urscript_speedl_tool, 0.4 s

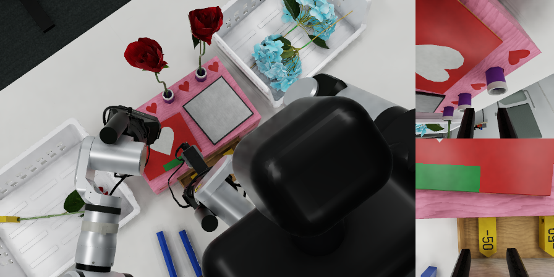R -10 1277 130, -18 95 25, 82 0 58, 42. L -163 1184 280, 10 86 50, -95 -7 31, 28. Camera 1354, 0 98 19, 100 0 0

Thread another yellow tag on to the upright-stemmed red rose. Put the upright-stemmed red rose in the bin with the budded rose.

speedl(in_tool([0.000, 0.000, 0.000, 0.00, 0.00, 0.00]), a=5) # right
rq_move(136) # right
speedl(in_tool([-0.112, -0.065, 0.027, 0.17, -0.29, -0.38]), a=5) # left
rq_move(176) # left
